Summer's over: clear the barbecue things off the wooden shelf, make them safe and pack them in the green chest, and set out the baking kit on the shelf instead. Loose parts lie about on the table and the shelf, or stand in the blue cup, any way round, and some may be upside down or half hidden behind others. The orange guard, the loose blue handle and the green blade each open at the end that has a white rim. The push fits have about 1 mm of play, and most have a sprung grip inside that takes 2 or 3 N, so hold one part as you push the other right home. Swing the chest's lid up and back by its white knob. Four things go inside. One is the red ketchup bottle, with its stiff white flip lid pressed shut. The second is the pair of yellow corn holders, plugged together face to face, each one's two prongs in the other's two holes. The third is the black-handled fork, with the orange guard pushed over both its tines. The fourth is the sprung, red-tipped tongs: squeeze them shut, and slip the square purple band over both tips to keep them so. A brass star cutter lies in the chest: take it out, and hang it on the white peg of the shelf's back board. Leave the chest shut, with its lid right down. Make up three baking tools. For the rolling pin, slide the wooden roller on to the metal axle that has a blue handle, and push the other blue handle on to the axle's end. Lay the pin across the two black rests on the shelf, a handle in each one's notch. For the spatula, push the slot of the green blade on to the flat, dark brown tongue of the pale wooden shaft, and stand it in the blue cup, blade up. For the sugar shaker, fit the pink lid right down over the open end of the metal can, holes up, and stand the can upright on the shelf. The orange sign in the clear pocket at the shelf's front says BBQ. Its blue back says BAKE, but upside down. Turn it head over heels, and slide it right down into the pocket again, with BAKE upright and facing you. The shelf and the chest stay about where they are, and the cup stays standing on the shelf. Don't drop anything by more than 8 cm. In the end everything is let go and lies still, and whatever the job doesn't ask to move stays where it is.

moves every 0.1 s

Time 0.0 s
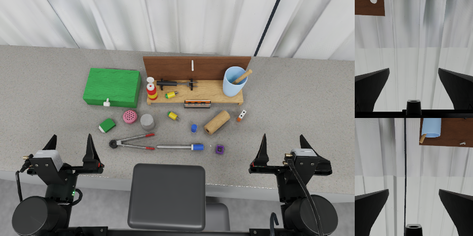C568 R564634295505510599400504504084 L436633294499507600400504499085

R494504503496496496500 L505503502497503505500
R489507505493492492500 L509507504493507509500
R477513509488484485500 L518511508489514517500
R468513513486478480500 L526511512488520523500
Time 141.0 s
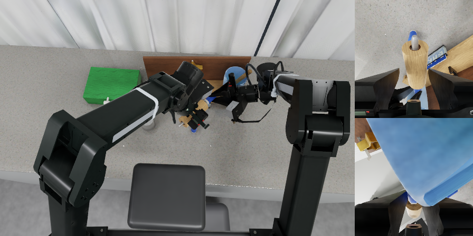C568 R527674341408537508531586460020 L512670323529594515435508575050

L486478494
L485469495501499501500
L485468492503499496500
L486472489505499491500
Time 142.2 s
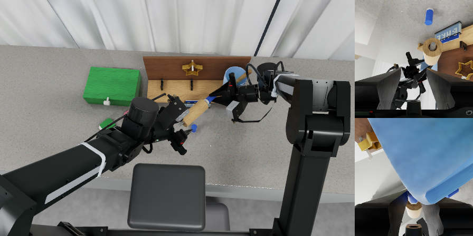C568 R527674341407537508531586460020 L507659309569562537444514581044

L501506494512502487500
L501508494511502488500
R500500499498501500490 L500510494511502489495
R500499498495501500490 L500510495511502490495
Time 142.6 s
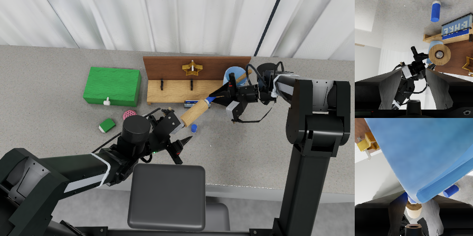C568 R527674340407537508530585457020 L508664306579546541449511585040

R502494494480506499490 L500510496510502491500
R504490490466510498490 L499510496510502491500
R507486487454515495490 L499513496510502491500
R508485484447518494490 L499514496510502492500
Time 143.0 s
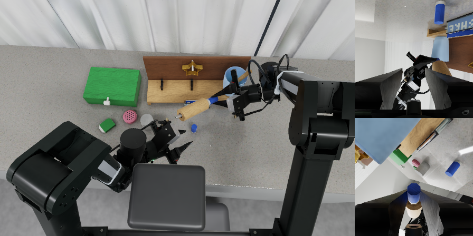C568 R528670336409542503524557421019 L508670304585532542454507589039

R508485481443519492490 L500519502509501493500
R509485480442520492490 L501524507509501494500
R509487479442520490490 L501535519506500496500
R509489479443520489490 L502543528504500497500
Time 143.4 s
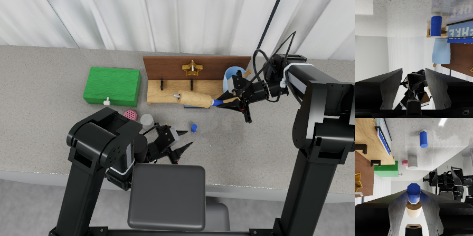C568 R531664329414550492502487401019 L510682309588521542457502590039

R508494479444520488490 L500546529
R508499479445520487490 L499545524
R508505484457515488490 L498531517
R507509488469510490490 L497521512
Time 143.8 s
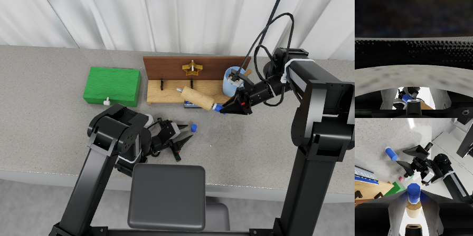C568 R533663323418553479476434429019 L511695318589519542457501590039

R504506494485504494490 L497511505
R503503497495501496490 L496508500498499502500
R502501499 L496506498
R502502500502498498490 L496506498498498502500
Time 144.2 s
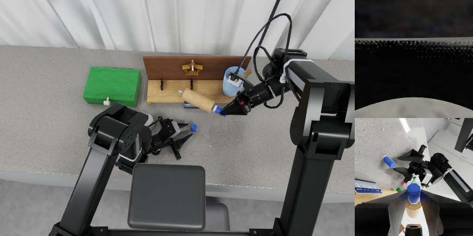C568 R534664322418553477471427438020 L511696319589519542457500590039

R502502500502498498490 L496506498498498502500
R502501500502497498490 L496506499498498502500
R502501500502498499490 L497504500
L498503500
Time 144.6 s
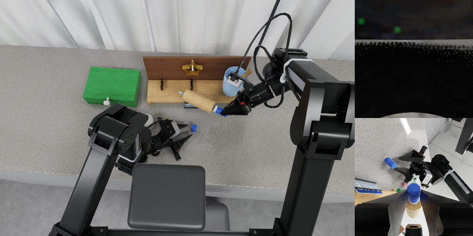C568 R534664322419554476471428436020 L510697319588521542457501590039

L498502500
hold
hold
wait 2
L503500502
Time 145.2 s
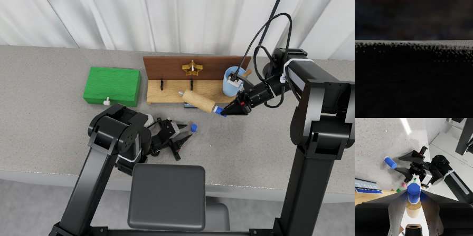C568 R534664322420554476471429436020 L510698319588521543456501590039

L507501503
L512503505
L516504506
L513504505
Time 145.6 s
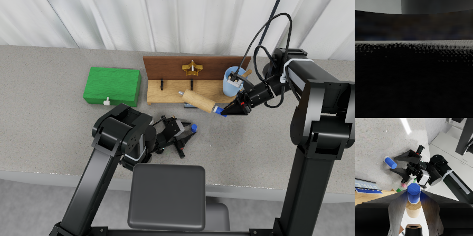C568 R534664322420554476471429436020 L514699322588521543456500590039

L509503502
L504502501
L502501500
L501500499499500499469
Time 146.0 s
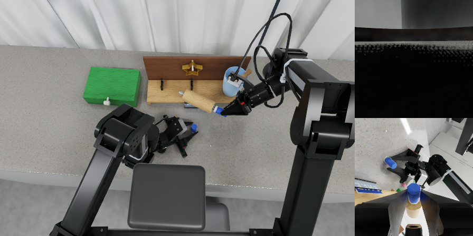C568 R534664322420554476471429436020 L516699322588522543456500590032

L501500499500500499469
L501499500500500499483
L501498500500500500490
L501499500500500500490
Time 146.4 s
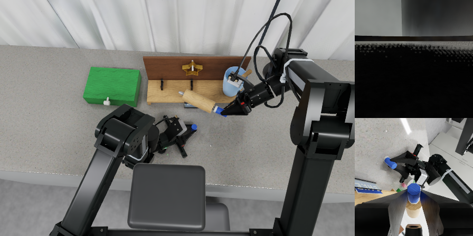C568 R534664322420554476471429436020 L516699322588521543456501590019

L501499500500500500490
hold
L500498500
L500491501
L500485501499500499490
L492471507490495497490
L485462512481491495490
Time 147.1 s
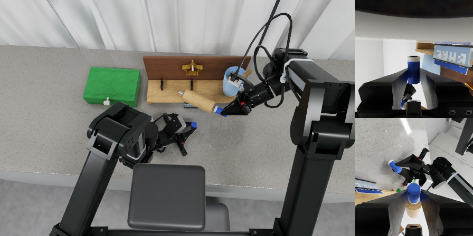C568 R534664322420554476471429436020 L514691323587523544453508588019

L472456522468483489490
L462459525458477486490
L457464527452473482490
L457467527450471480490
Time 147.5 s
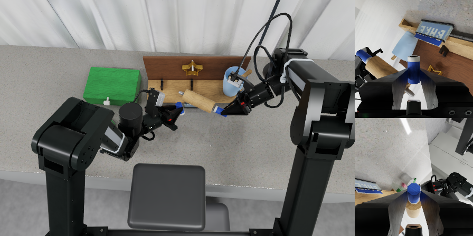C568 R534664322420554476471429436020 L501673333577530556438556555019

L460473526450469478490
L464476526452467476490
L478482524455466475490
L490486523458465475490
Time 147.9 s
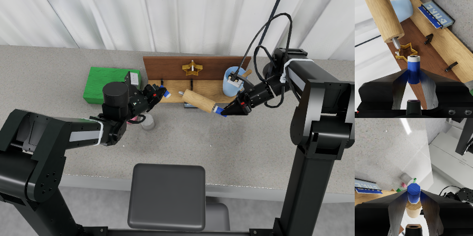C568 R534664322420554476471429436020 L489663343563543565453587487019

L506494515468473481490
L516499507478480486490
L514501501489489493490
L508501500496495497490
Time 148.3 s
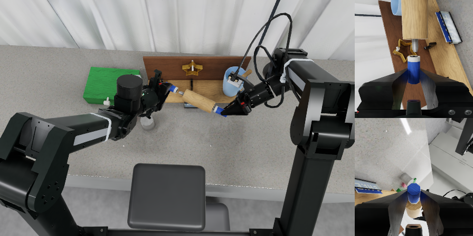C568 R534664322420554476471429436020 L494662344557550565473586457019

L501500502
L501499502
L500499503
L500499503
L500499503
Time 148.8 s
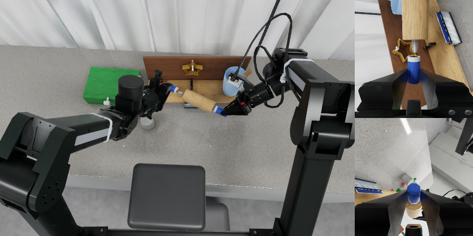C568 R534664322420554476471429436020 L495662345556550566474586456019

L500499502
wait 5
L500500500
L500501499
L500502497500499500490
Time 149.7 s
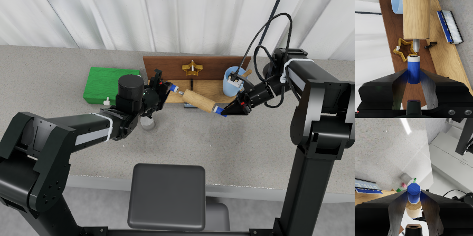C568 R534664322420554476471429436020 L495662345556550567474587457019

L500503496
L500503497
L499501499
L500501499
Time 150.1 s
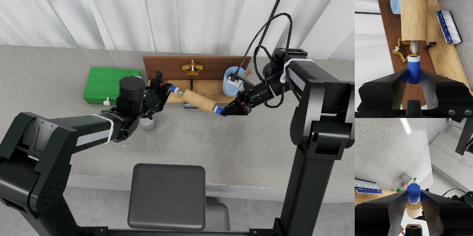C568 R534664322420554476471429436020 L495663344555549567474587458019

L500502498
L501502497
L502502497
L503501497
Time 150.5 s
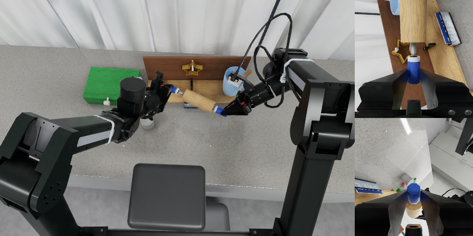C568 R534664322420554476471429436020 L495663344555550567474587457019

L504501498
L504501497499499499490
L504501497
L504501497
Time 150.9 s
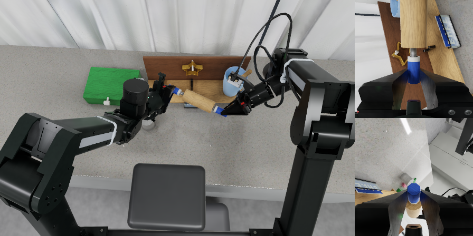C568 R534664322420554476471429436020 L497663343555550567474587457019

L504500497
L503501498
L502501498
hold
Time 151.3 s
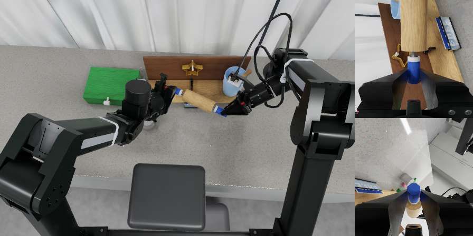C568 R534664322420554476471429436020 L498663342555550567475587457019

hold
hold
hold
R499499500 L502500498
R498499501 L504500497499501500490
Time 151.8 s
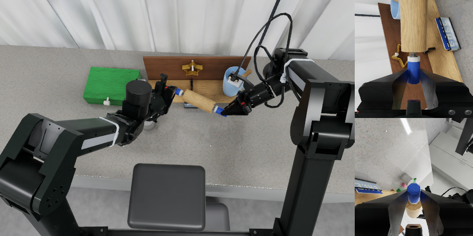C568 R534664322420555476471429436020 L499663342555550567475587457019

R497498502501500501490 L509500494499502499490
R496498503 L512500492499503499490
R496497503501501503490 L513500492499503499490
R495497503501501503490 L515500490499504498490
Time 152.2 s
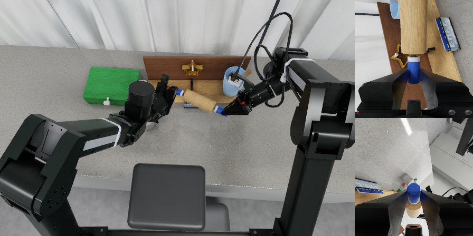C568 R535664322420555476471429436020 L500663342553550568475586456019

R495497503501501503490 L515499490499505498490
R495497503502501503490 L513499491499505498490
R495497503502501503490 L509500493499504498490
R495497503501501503490 L509499494499504498490
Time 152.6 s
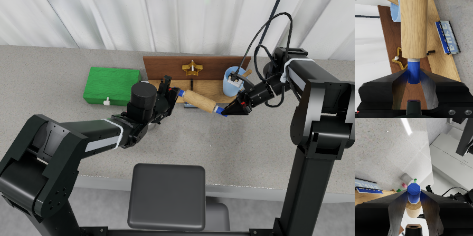C568 R535664322420555476471430435020 L501663341554550568475587456020

R495497503501502503490 L509499494499504498490
R496497502501501503490 L508500494499504499490
R497497502 L508500494499504499490
R498497501 L507501494499504499490
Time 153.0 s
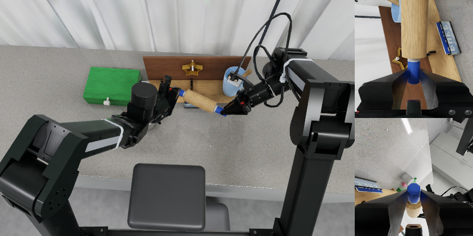C568 R534664322420555476471430435020 L501663341554549568475587457020

R498497501 L507501494499504499490
R498497501 L507501494499504499490
R497497501 L506501495499504499490
R497498502 L505501495499503499490
R497498502 L505501495499503499490
R497498502 L505501496499503499490
R497498502 L505501496499503499490
R497498502 L505500496
R497498502 L504500496
R497497502 L504500496
R497498502 L504500496
R497498502 L504501496
R497498502 L504501496
R497498502 L504500496
R497498502 L504500496
R498498501 L503500497499502500490
R499499501500500501490 L501500499500501500490
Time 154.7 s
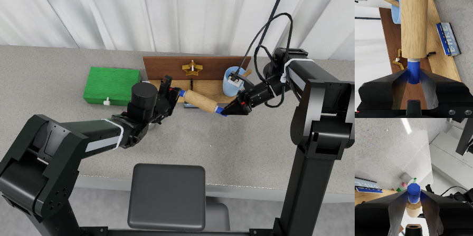C568 R534664322419554476471429435020 L502663341555549567475587457020

R499500500500500500514 L500500500
R500500500500500500512 L499500501500500500490
R503503498500498497508 L496499503
R507507496499497494500 L492495509503495500490
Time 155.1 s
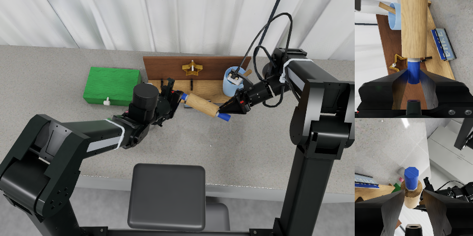C568 R532662323416550479474428435030 L504665338558551564473585455019

R513504497499497494500 L493494509503495500490
R518501499499497494500 L493494509503495500490
R527499496499497493500 L489497513502493500490
R535499493499496493500 L484501516500490501490
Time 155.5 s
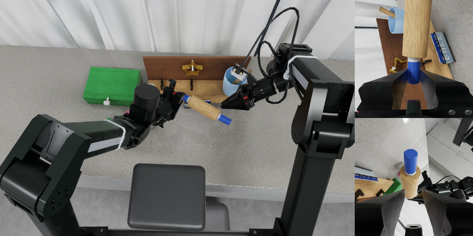C568 R535658326414547481476429434030 L505665337560551561473585455019

R528513483506490489518 L468514529495481502490
R516525475512484486518 L452523542491472504490
R493536472523476484526 L441533548489466505490
R481542473531472484518 L438535548488465506490
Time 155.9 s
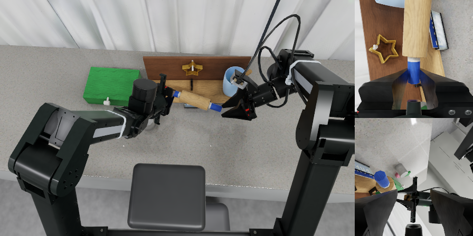C568 R531661320417552481486447416059 L495676347545562564484576438019

R476546476534471485509 L444529541491469505490
R478547480535473485500 L450522534493472505490
R485543485533477486500 L463511524497480505490
R489539490530480486500 L472503516500486505490
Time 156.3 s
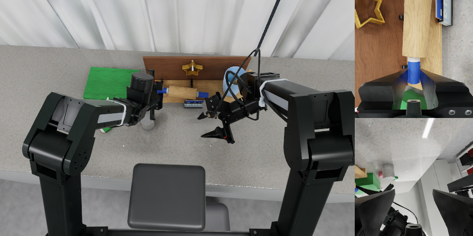C568 R516671311422559480515487402063 L485684354530571564496568427019

R501532496520488486500 L477498513503489504490
R510526500512495486500 L478497513504490504490
R518521503506499486500 L479496513504490504490
R519519502503500485500 L479496513504491504490
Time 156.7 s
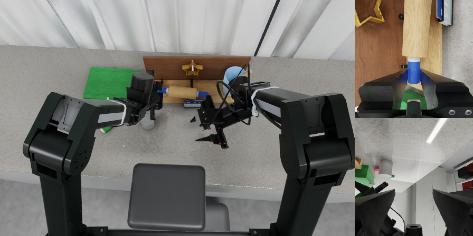C568 R512673310422561483523502403063 L485685354530571564497568427019

R520519502501501485500 L479496512504491504490
R520519502501501485500 L482497510503492504490
R520519502500502485500 L488498507502494503490
R520519502500502485500 L494499503501497502490
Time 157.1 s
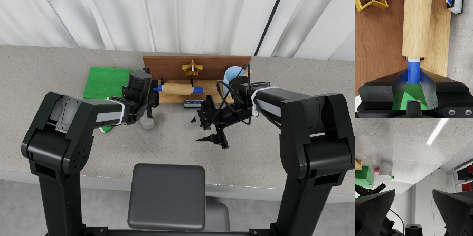C568 R513674310424563483523502403063 L481684356523570568499570428019

R518517501500501486500 L497499502
R514514500500501489500 L498499502
R511511500500500491500
R508508500501500494500
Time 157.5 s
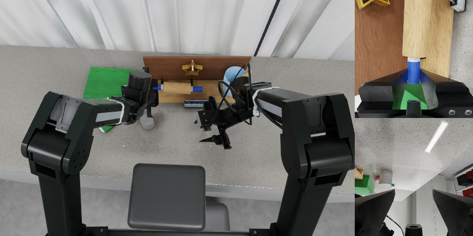C568 R516677310429568484523500403063 L480684357522570568500570429019

R505505500501500496500
R503502501
hold
hold
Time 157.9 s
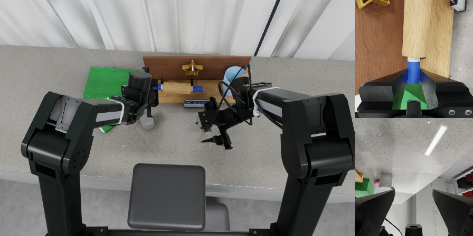C568 R517678310431570484523500403063 L480684357522570568500570429019

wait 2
L500501501500500498490
L500503503500500497490
L500504507500500494490
L501504511500501492490
